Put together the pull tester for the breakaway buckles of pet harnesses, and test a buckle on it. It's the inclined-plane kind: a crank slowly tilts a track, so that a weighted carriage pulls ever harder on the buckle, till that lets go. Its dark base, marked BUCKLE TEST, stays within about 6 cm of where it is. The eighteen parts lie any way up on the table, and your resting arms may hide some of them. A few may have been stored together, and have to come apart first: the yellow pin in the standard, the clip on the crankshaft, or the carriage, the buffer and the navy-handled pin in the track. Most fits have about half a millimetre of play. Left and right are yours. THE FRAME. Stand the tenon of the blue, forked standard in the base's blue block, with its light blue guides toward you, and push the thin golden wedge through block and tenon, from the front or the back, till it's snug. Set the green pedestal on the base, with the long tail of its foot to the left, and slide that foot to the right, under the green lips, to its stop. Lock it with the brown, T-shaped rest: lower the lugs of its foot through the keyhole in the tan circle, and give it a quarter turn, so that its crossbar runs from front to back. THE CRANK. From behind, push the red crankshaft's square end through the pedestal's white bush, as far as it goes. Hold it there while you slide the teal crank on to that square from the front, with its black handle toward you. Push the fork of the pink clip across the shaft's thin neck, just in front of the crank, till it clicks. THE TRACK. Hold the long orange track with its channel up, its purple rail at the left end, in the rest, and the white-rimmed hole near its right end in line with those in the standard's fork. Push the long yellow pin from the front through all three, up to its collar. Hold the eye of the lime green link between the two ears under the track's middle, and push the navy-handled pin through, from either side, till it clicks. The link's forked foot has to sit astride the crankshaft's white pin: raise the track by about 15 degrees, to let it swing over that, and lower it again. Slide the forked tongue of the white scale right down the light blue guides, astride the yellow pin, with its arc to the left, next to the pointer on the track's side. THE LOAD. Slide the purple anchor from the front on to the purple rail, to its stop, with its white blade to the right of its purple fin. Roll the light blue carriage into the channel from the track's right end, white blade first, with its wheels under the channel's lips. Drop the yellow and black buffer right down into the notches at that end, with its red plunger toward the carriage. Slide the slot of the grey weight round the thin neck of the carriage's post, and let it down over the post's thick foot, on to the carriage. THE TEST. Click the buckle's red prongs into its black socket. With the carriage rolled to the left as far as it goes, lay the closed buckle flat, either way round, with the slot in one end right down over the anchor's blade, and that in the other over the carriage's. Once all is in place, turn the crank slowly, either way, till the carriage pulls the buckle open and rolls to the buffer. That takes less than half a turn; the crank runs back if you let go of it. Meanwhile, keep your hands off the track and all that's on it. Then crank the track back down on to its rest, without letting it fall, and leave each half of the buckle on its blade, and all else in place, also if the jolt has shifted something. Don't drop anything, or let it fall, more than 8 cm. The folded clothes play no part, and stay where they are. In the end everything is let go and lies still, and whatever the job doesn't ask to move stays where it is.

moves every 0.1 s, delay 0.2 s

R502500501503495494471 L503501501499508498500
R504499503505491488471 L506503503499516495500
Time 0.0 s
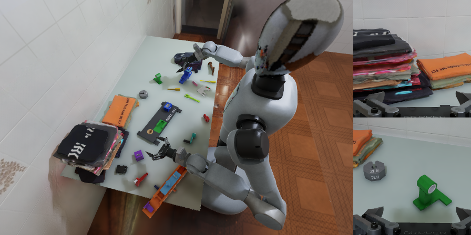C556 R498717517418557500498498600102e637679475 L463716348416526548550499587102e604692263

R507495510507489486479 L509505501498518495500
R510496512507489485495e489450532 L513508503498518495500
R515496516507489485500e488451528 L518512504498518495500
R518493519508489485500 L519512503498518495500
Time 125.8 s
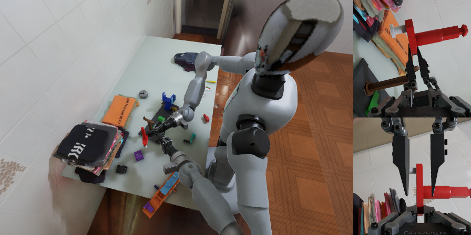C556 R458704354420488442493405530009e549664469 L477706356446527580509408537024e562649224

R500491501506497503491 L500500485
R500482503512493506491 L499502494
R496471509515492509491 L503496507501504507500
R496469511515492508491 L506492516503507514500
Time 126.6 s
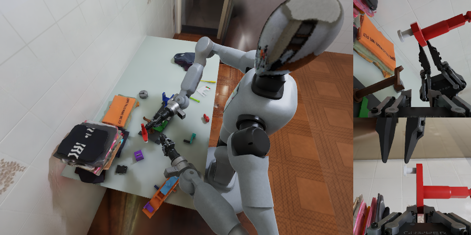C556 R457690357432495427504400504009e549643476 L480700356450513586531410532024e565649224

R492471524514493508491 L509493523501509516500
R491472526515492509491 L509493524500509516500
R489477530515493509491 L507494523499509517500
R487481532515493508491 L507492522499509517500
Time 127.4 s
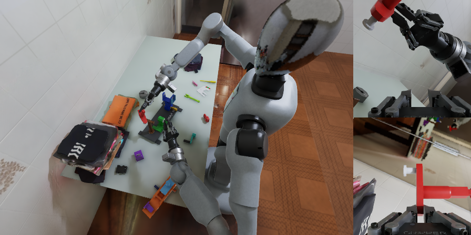C556 R454673374452515413530410468010e556616482 L487692376475495597577438516024e552663229

R486506535515493508491 L502497515494510515500
R488512533515493508491 L500498513494510515500
R487516532514494508491 L499500511493510515500
R489519530513493507491 L497501510492510514500
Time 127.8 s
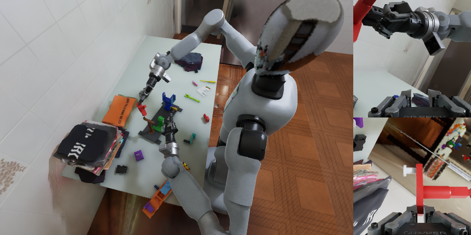C556 R451674387460528413545423455009e556611481 L489689384491498600590458507024e545667233

R490523528513494506491 L495503507490510513500
R489525527512495506491e491507495 L493504505490509513500
R491527524511494506491e491510495 L491504503490509513500
R491528522510494506491 L491506502489509513500
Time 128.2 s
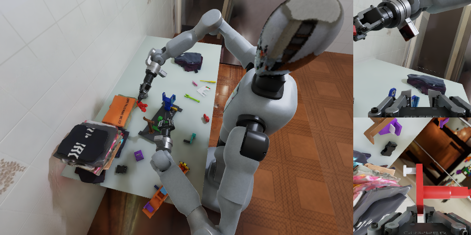C556 R447683398466541415558438447009e552611478 L489689388506511599597477497024e536669237

R492528520510495506491 L487507501488509512500
R494531520511495505491 L486508499487509512500
R496531518510495505491 L482508497487507512500
R495531517510495505491 L482508496487507511500
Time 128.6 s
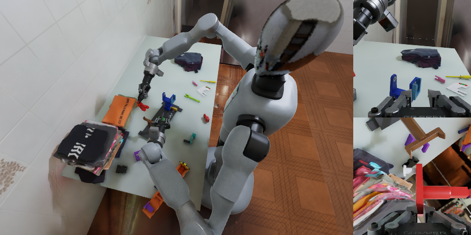C556 R445695405470551420568453444009e548614476 L485692388516530594599494485024e526668241

R497533516510495505491 L481509495486507510500
R497533514510494505491 L478509493486506510500
R498534513511494505491 L476509491486505511500
R498534512511494506491 L475509489485504511500
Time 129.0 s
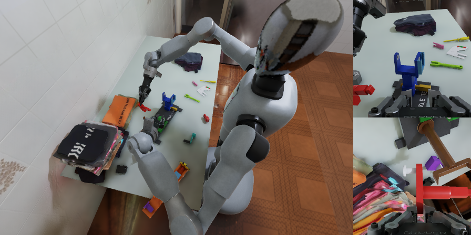C556 R444708411472560425576467444009e544617473 L479696386519551584596506474024e516667247

R500534510511494506491e495510496 L474507486484504510500
R501533509512494506491 L475505485485503509500
R500519504507496504491 L483503491491501506500
R503515501506496503491 L494501498497500502500
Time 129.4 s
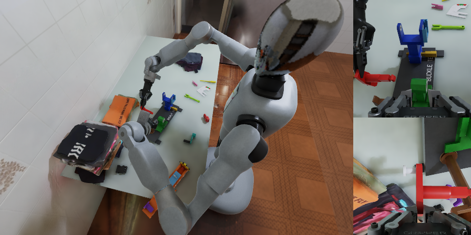C556 R443722416473570434583483448009e541620470 L469699380515571568593514465024e507662253

R504519502508495504491 L500502500e498490496
R505519500509495504491 Le498488495
R503510499505497503491 L498502498
R505503498502498501491
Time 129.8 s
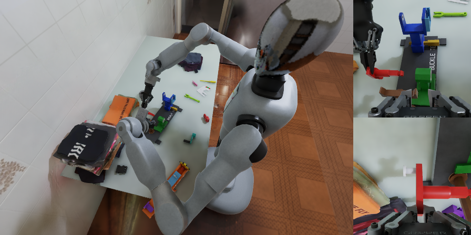C556 R444729417472575440587494452009e540620469 L466699379513575565592515464024e504659254

R506502498502499501491
R507501498e506499506
R508501498501499501491e506500507
R506501497 Le499490496
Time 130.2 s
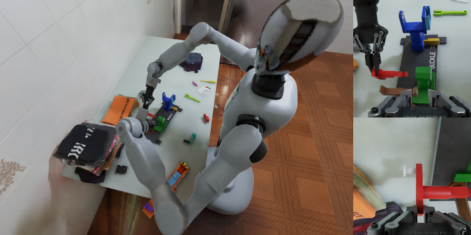C556 R446732416472577443589498454009e540619469 L466700379513575564592515464024e504658254

R507501496501499500491 Le499489496
R505500498
R502499500
R501500502
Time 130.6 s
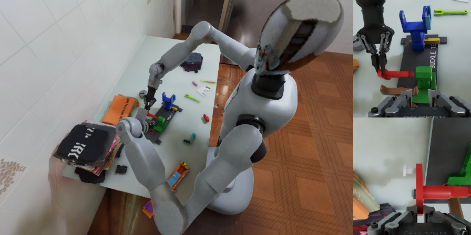C556 R449732414473578443589499455009e541619470 L466700379513576564592515464024e504656253

R500500503
R499500503
R499499502
R499499502
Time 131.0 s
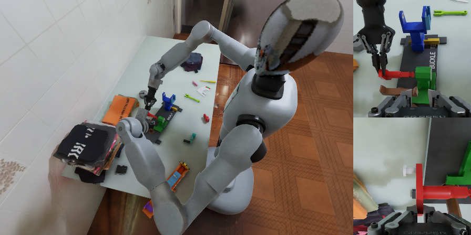C556 R450732414473578443589499455009e541618470 L466700379513575564592515464024e504655253

hold
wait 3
R502501502500501501491
R504502504499502502491
R506502502
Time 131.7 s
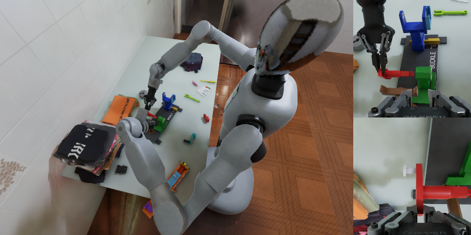C556 R449732415472578444589499455009e542618471 L466700379513576564592515464024e504655253

R505501499
R504500496
R503500496
R504500497
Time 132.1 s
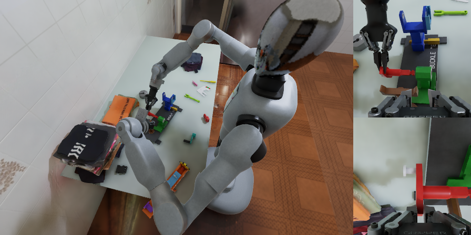C556 R451733416470577443588500453009e543618472 L466700379513575564592515464024e504655253

R504501497
R504501498
R506501497
R507500496
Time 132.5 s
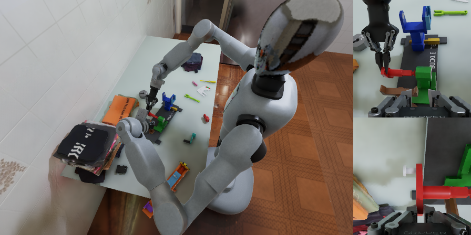C556 R452733415470577443588500453009e544618473 L466700379513575564592515464024e504655253

R506500496
R506500496
R507501496
R506501496
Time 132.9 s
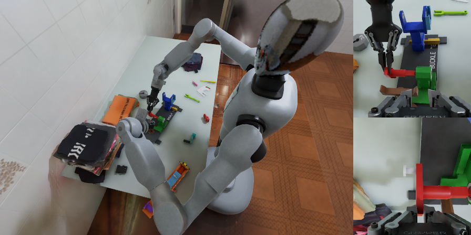C556 R454733414470577443588500453009e545617473 L466700379513575564592515464024e504655253

R506500496
R507500496
R506501496
R506501496
